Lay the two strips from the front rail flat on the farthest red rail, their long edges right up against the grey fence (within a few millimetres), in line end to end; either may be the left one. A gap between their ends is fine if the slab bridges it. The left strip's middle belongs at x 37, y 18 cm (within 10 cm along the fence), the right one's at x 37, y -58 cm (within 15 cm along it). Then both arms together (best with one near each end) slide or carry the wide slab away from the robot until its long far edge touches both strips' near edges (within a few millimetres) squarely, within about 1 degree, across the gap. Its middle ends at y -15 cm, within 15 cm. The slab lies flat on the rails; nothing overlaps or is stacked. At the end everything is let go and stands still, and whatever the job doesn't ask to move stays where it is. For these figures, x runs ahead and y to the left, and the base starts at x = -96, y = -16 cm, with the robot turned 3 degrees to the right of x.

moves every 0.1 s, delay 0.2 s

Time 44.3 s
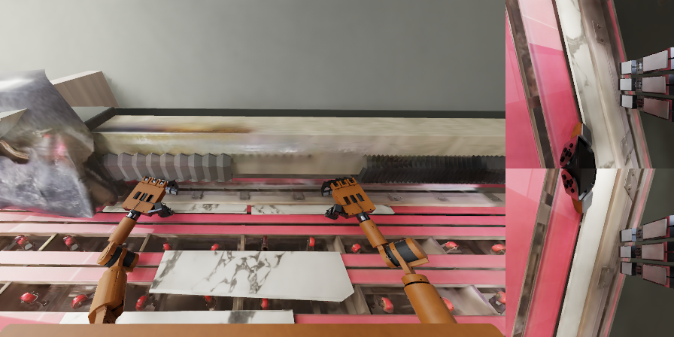C540 R597673379499600509435506424082e617641237 L397674381501600509444493582082e413640252 E500539

L498501500
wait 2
R501501501501500499500 L499501501
R501501502 L500501502
R502500502
R502500501 L499501501501500501500
hold
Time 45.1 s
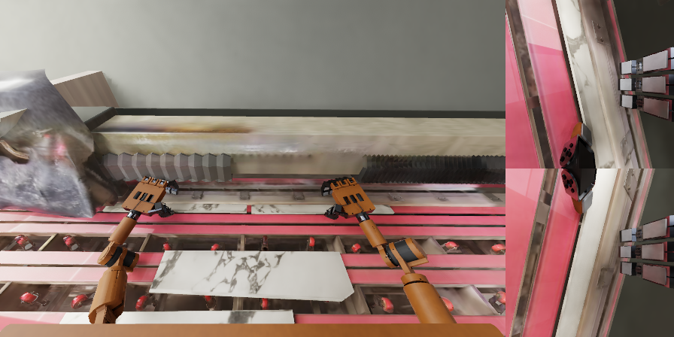C540 R597673379499600510435506424082e617641237 L397674382501600509444493582082e413640252 E500539

hold
hold
hold
hold
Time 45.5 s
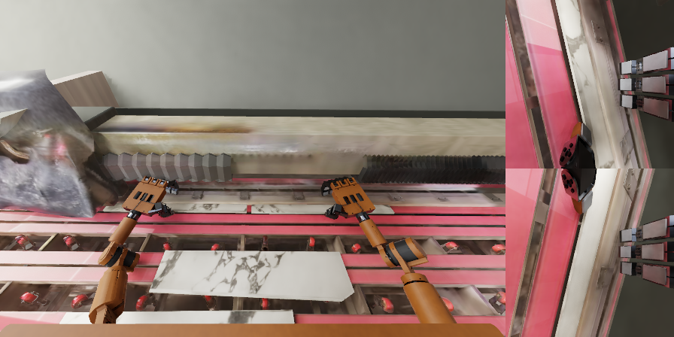C540 R597673380499600510435507424082e617641237 L397674382501600510444493583082e413640252 E500539

R501501501
hold
R501500501
R502500502
R502501501
hold
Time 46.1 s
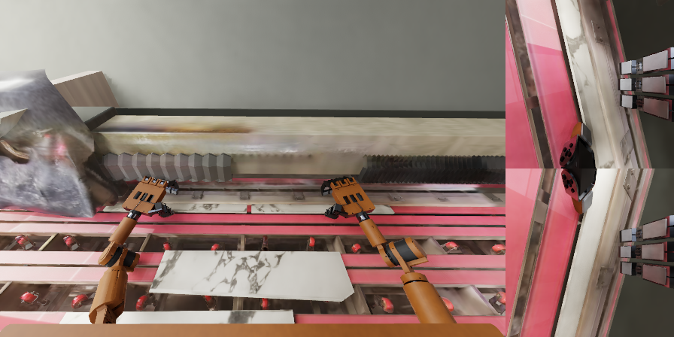C540 R597673380498600510435506424082e617641237 L397674382501600510444493583082e413640252 E500539

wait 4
R501500498 L499500499
R501499496 L499500497
R501495489 L499496489
R501491483 L499491482
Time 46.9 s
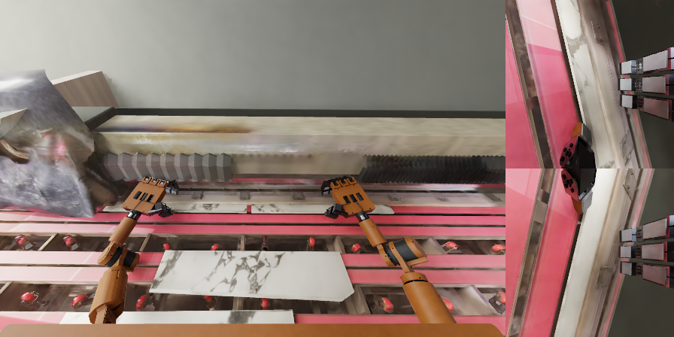C540 R597673380499600510435507424082e617640237 L397674382500600510444492582082e413640251 E500539

R499488474499498500500 L501488474499502500500
R498486468499496500500 L503487468498503500500
R496490461497491500500 L506492462497509501500
R493495455495487501500 L510496457496514500500
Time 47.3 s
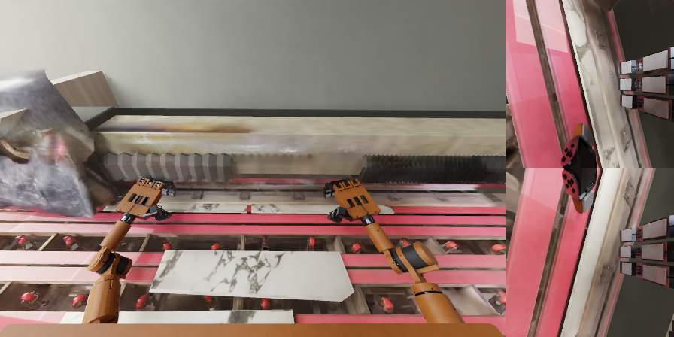C540 R597669371500600509436507423082e623639229 L397669373500600509445493583082e413641243 E500539

R492498452495485500496 L512499454495516500495
R492499451494483500500 L513499453494517500495
R491499451494482501500 L513499453494518500500
R491498452495483501500e528476485 L513500454494518500500
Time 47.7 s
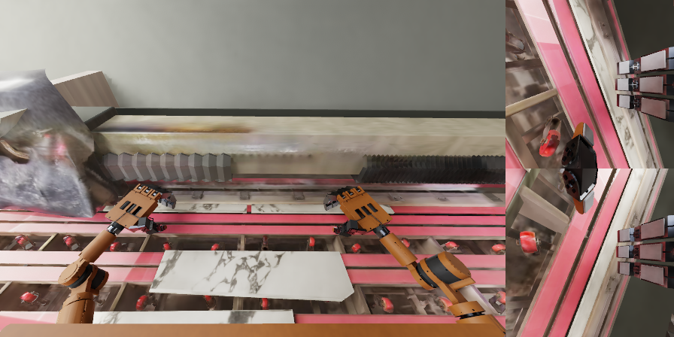C540 R593667352497600501453499412077e641631218 L402667355503600502463499593076e402643231 E500539

R490498452494483501493e523478487 L513500453494518500494
R490499451494482501493 L513499453494518499494
R491498452495482501500 L513499454494518499500
R490497451494482502500 L514498454495518499500
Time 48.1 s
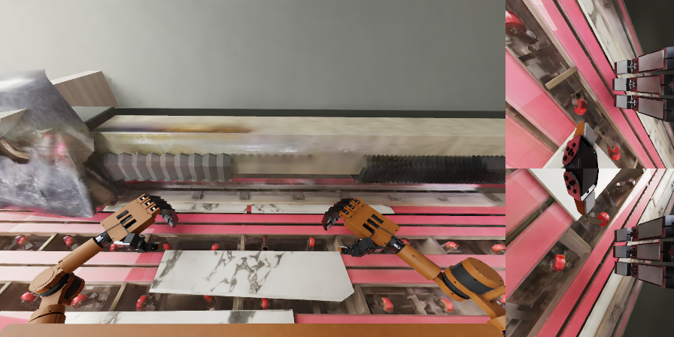C540 R588666331495599491478490403069e655620213 L408666334503600492490509599070e388642222 E500539

R489498451494482502493 L514498453494517499493
R489498452495482502493 L514498453494517499493
R489498452495482502500 L514499454495518499500e487496496
R489497452494482502500 L514499454494518499500e489496498
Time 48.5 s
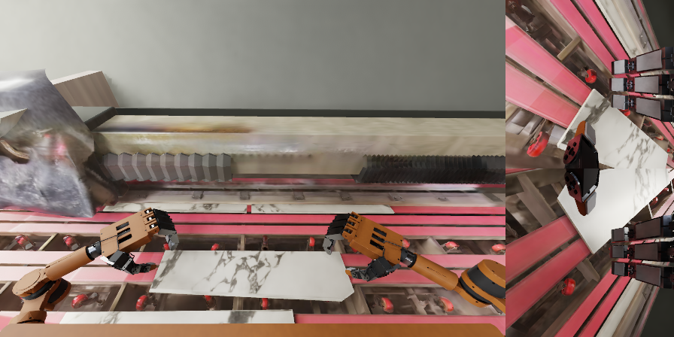C540 R584665312496598481501482402061e661613211 L413665317502599483513517598061e379640218 E500539

R489498451494483501493 L514498454494518499494
R489497452495483501494 L514498454494518499494
R489497452495482502500 L514499454494518499500
R489497453495482503500 L514499454494518499500
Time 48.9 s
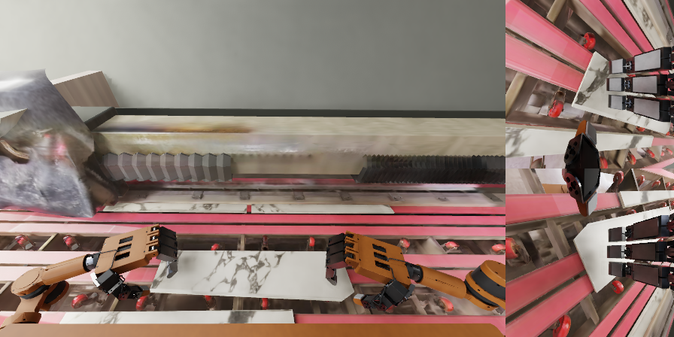C540 R579665288500595470530472409055e666608211 L420664294497596474542525587055e373638216 E500539

R489498453495482502493 L514498454494518498493
R489499453495483502493 L514498455495517498493
R492504465496487502500 L510504466496513499500
R494507475497490501500 L507508476497509500500
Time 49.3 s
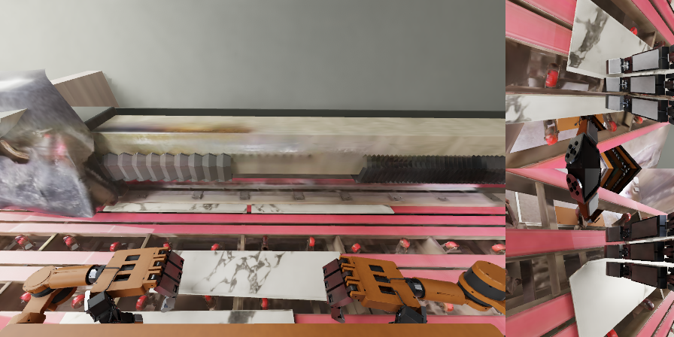C540 R574664269505593463551466421047e667608213 L425664277491594467561531573047e369636215 E500539

R497508488499495500500 L504509487498505500500
R499507497 L501508496
R500504501 L500504500
hold
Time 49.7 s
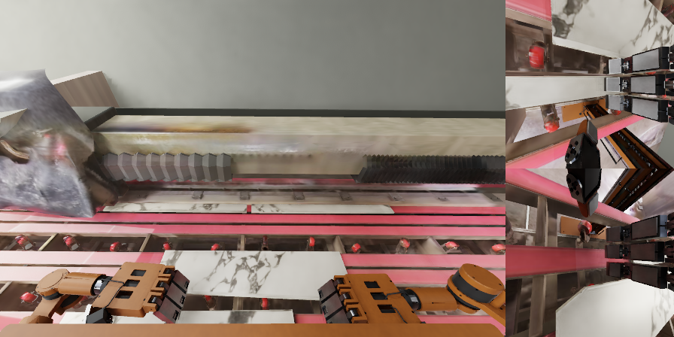C540 R572667257510591460563463431048e665610214 L429667265487592464572534561047e369635214 E500539

hold
hold
hold
hold
hold
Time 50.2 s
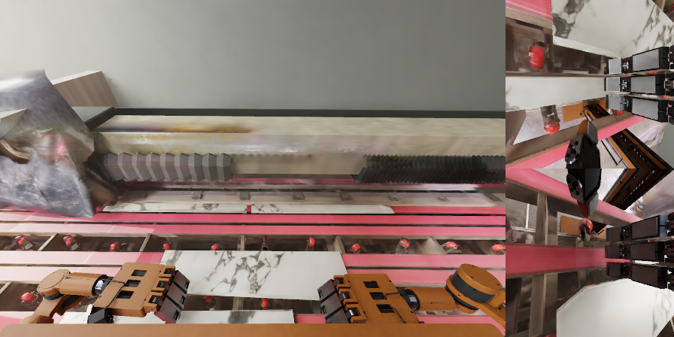C540 R572667257510591460563463431048e664611214 L429667265487592464572534561047e369635214 E500539

hold
R499504500500499501500 L501504499501500499500
R499508500501499502500 L501509498
R499508501 L500510499
R499508501 L500509501
R500505504 L500505505
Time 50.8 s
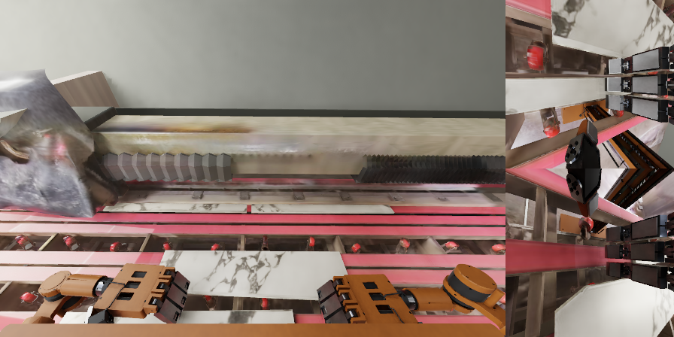C540 R572669258509592461564465431048e663613215 L429669265487593465572533561047e369636215 E500539

R500502508 L500502508
R500501508 L500501507501499500500
R500501506 L500501506
R500501504501500501500 L500501505
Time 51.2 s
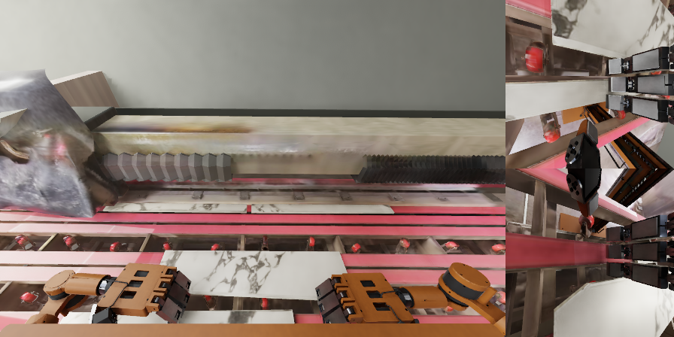C540 R572671259508592461564465432047e662614216 L429671266487593464572533560047e370636216 E500539

R500501504 L500501505501500500500
R500501505501500500500 L500502505
R501501505 L500502505502500500500
R501501505502500500500 L501502506
